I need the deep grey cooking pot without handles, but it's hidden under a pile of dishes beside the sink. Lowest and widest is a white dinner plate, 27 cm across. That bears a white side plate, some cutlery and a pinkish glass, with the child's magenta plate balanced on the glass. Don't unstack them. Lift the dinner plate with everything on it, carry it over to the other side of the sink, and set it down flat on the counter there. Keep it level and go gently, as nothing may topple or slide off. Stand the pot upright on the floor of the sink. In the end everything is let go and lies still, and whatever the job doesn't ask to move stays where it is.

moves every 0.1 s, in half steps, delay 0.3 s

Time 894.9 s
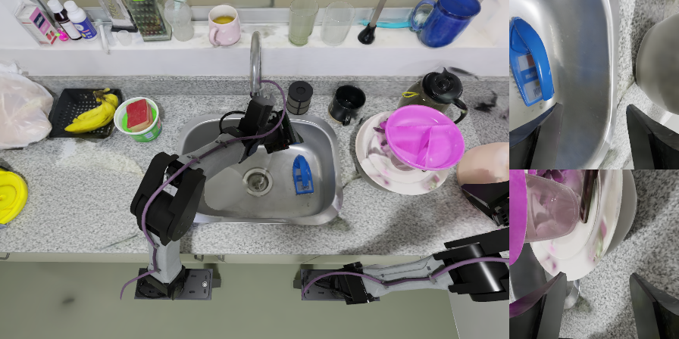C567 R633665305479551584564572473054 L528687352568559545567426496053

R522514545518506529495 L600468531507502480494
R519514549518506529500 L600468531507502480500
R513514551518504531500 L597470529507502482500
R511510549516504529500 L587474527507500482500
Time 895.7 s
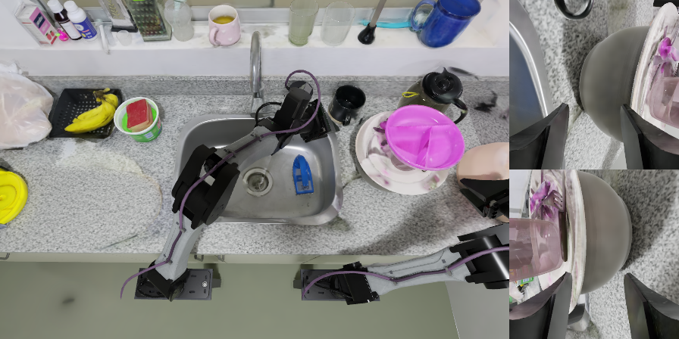C567 R641677314475539588546585475045 L556681360578545543554416490044

R499496526513502521500 L542490510502498492500
R499494524511500519500 L538496506
R497496522511500517500 L534496508
R497494520511500517500 L526498507
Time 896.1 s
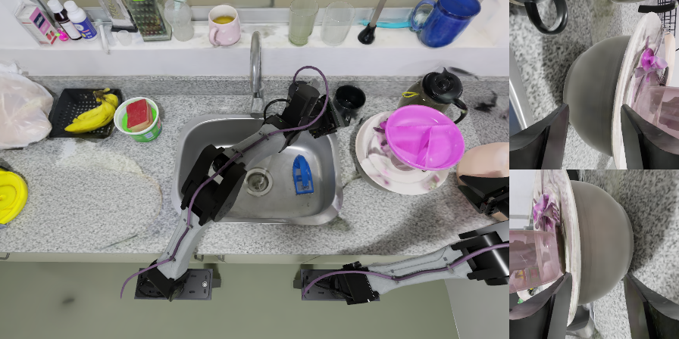C567 R642679317474536590542588477045 L562679362580541544550414488044

R495492518511500517500 L524500505500500498500
R495494518511500517500 L524502505
R495498520509500517500 L528504503500500498500
R493496518509498515500 L524506499
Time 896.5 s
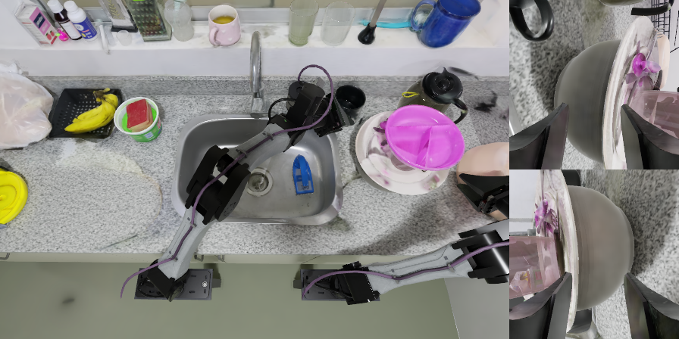C567 R643679319474534590539589477045 L565677363581539544548414487044

R491492516509498515500 L518508497
R491490514509498515500 L514506499
R493488512509498513500 L512504501
R493488512509498513500 L512504501
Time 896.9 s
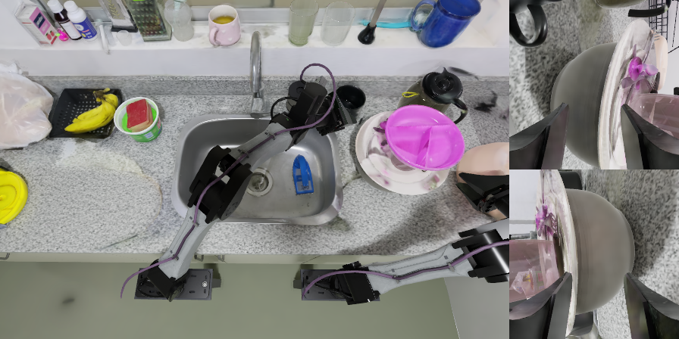C567 R643680320474534590538590477045 L567677364581538544548413486044

R491488512509498513500 L512506501
R489490509507500512500 L512504501
R490490505503500512500 L508504498
R492494502502500508500 L504502500
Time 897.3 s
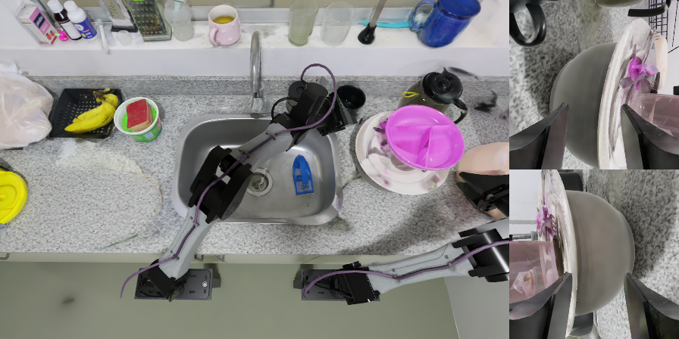C567 R644680321473532591537590479045 L568678364581538544548413487044

R494498498
R496500498
R496502498
hold
